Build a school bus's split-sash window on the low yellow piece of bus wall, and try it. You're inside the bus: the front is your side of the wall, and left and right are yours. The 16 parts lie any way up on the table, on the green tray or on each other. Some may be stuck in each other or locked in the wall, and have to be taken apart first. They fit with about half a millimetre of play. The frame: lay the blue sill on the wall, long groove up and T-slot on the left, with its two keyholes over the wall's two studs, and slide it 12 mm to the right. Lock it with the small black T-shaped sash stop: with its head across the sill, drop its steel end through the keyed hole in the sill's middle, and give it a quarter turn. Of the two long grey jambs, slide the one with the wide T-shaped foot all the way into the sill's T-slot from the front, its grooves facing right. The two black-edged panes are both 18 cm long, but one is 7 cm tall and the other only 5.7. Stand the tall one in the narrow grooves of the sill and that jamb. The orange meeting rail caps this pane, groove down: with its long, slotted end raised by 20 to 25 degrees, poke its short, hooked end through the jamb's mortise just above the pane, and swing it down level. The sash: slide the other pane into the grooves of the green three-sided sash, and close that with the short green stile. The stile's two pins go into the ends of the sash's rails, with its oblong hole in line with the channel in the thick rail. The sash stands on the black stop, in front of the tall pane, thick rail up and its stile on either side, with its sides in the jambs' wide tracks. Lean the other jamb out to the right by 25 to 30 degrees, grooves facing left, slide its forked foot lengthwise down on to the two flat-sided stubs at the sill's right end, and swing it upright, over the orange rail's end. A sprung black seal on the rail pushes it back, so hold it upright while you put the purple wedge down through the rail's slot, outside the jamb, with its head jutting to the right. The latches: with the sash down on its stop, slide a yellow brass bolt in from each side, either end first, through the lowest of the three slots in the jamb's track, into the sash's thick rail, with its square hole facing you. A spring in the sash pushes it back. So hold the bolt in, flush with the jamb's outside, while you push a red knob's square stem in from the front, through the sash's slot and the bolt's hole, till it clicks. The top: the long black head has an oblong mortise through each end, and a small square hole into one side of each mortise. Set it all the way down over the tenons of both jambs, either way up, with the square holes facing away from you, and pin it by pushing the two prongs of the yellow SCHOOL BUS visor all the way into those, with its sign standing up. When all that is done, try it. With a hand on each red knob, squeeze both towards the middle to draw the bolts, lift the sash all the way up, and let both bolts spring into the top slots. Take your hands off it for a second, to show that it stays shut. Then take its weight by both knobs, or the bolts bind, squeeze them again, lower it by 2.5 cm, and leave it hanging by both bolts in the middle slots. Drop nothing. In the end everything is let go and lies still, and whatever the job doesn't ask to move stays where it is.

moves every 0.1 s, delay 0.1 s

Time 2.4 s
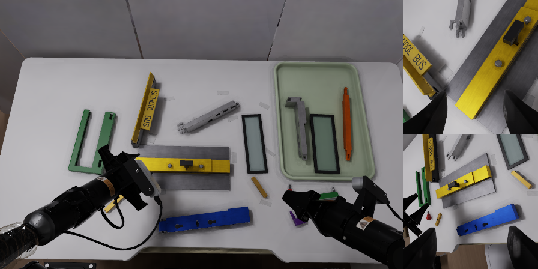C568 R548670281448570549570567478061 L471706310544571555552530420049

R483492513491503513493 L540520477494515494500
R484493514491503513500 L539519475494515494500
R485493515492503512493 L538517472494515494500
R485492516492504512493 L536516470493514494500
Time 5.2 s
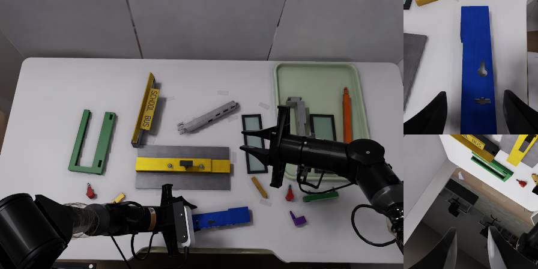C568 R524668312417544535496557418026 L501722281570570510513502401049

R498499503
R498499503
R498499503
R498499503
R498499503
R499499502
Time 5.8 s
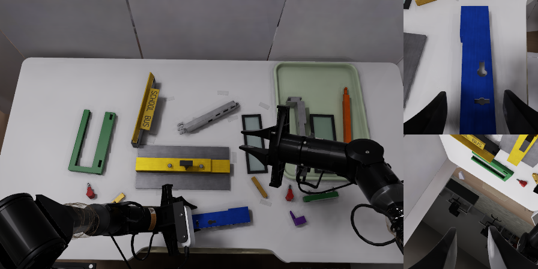C568 R524669312417544535496557418026 L501722281570570510513502401049

R499498502
R499498502
R499498502
R499498502
R499498502
R499499502
R499499501
hold
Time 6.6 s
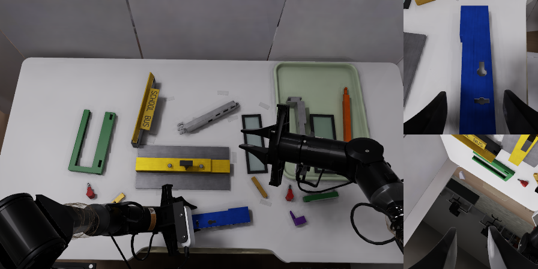C568 R524668313417543535495557418026 L501722281570570510513502401049

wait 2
L506507499
L512513499499501500500
L513512500
L514508503
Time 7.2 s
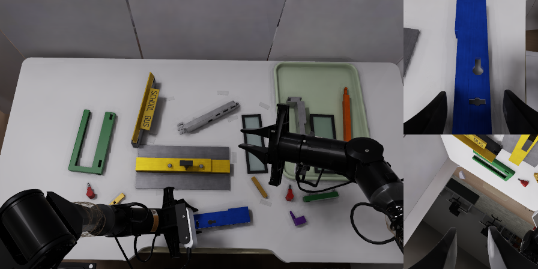C568 R523668313417543535496557418026 L502726279569571508513499401049

L514506504
L513505505
L512505505
L510503505
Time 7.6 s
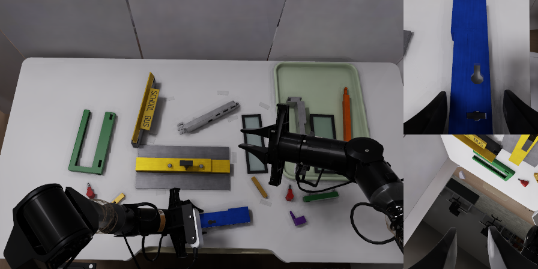C568 R523668313417543535496557418026 L505729280570571508513499401049

L509503504
L509503504
L510503504
L509501504
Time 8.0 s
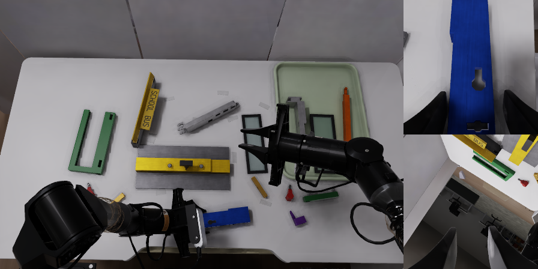C568 R523668313417543535496557418026 L507731280570571508513499401049

L506499504
L505497503
L504497503
L504497503
L504497503
L504497503
L504497503
L503498503
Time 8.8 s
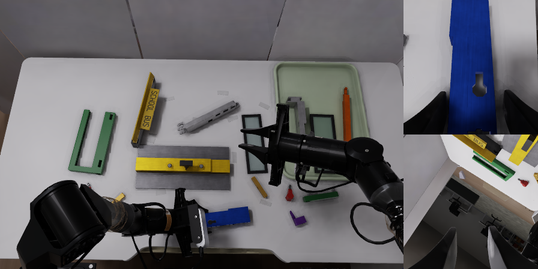C568 R523668313417543535496557418026 L508731281570571508513499401049

L502498502
L501499501
L501499501
L501499501
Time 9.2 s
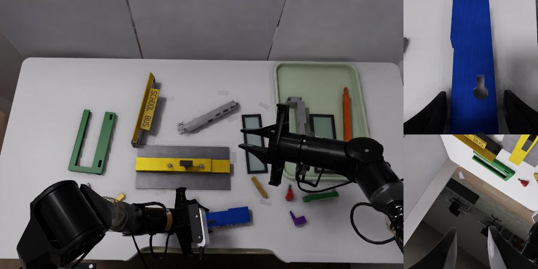C568 R523668313417543535496557418026 L508731281570571509512500401049

L501499501
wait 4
L501499501501500500460
L500499501501500500460
L500500500500500500466
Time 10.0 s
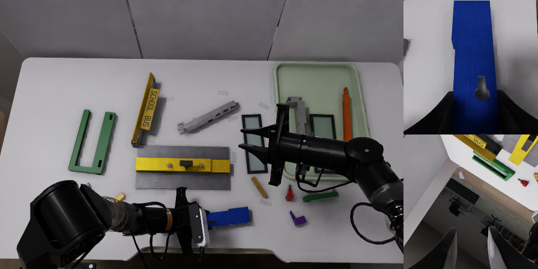C568 R523668313417543535496557418026 L509731281570571509512501401036

L500500500500500500465
L500499500500500500465
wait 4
L500490500
L500480500
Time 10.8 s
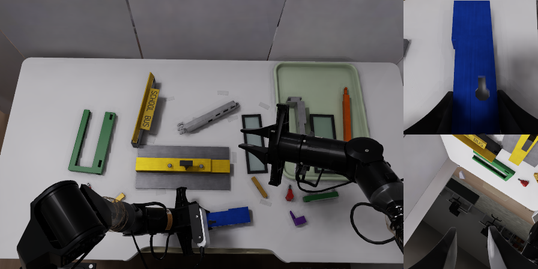C568 R523668313417543535496557418026 L508730281570571509512501401036

L502467511498493499490
L505458520496488497490
L505462530495481496490
L503468535495478496490
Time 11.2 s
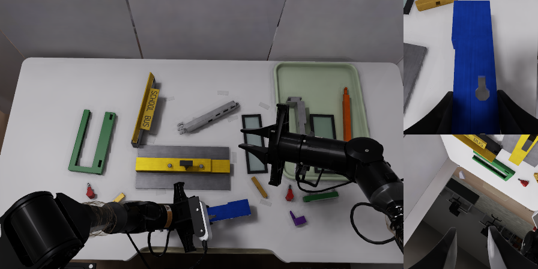C568 R523668313417543535496557418026 L509721285569571514523497403036

L499475537495476496490
L498478538494474495490
L497479537494474494490
L497479536493475493490
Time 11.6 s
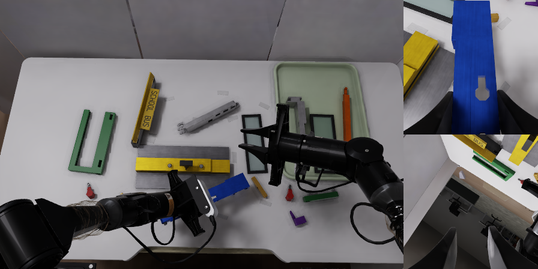C568 R523668313417543535496557418026 L508716295564572527547491412036

L496480535493475493490
L496480533493475492490
L495481531492475492490
L495481530492476491490
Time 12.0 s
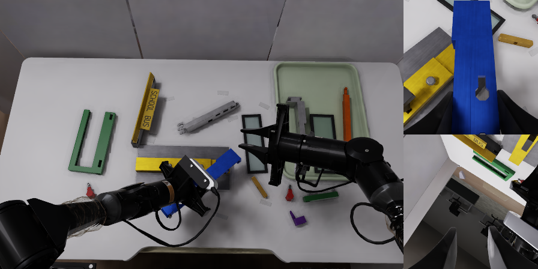C568 R523668313417543535496557418026 L505713305559572537568481429036

L495482527491476491490
L495482526491477490490
L495483524491477490490
L495483523490477490490
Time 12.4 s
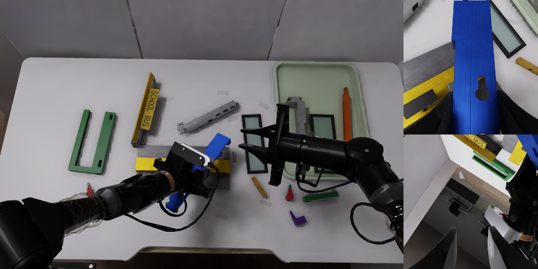C568 R523668313417543535496557418026 L504711310554573542580471448036

L495483521490478489490
L496483519490479489490
L497483518490479488490
L498483517489479488490
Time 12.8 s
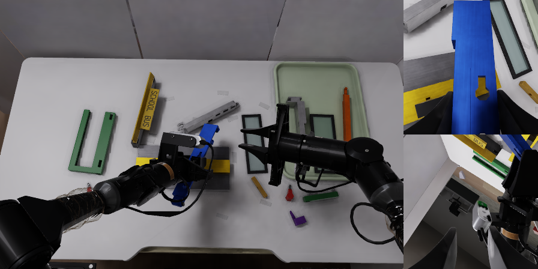C568 R523668313417543535496557418026 L501709316549575545587458476036

L499483515489479487490
L499483514488479487490
L500482513488480486490
L502482513488481486490
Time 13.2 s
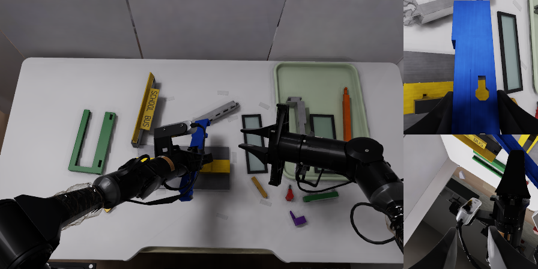C568 R523668313417543535496557418026 L501707318546577545585447503036

L504481511488482485490
L505481511488483485490
L506481510488484484490
L507480509488484484490
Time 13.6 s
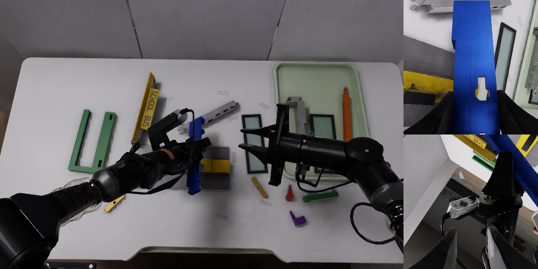C568 R523668313417543535496557418026 L502704320548577542573438529036

L508479508488485484490
L509478508488485484490
L511476508487485483490
L512475508487485482490
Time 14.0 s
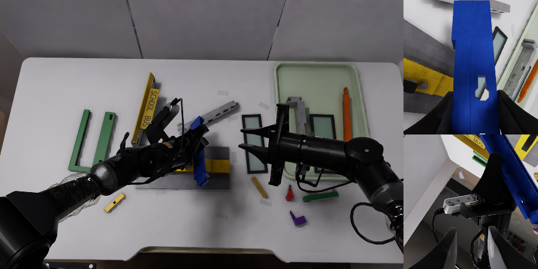C568 R523668313417543535496557418026 L504701321552576539560435547036

L513474507487486481490
L514473507487487481490
L515471507487488480490
L515469508487488480490
